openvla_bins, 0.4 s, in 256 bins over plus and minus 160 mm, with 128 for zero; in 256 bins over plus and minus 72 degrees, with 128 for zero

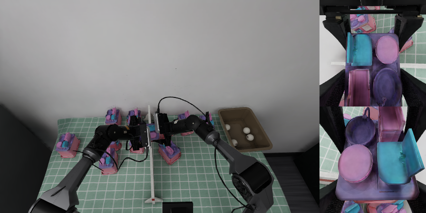R -25 120 788, -74 24 63, -12 -97 23, 75. L -70 119 760, 48 13 87, 12 97 -21, 77. Camera 919, -1 -66 -75

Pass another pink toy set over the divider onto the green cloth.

129 128 128 128 129 128 153 128 129 128 128 128 128 254
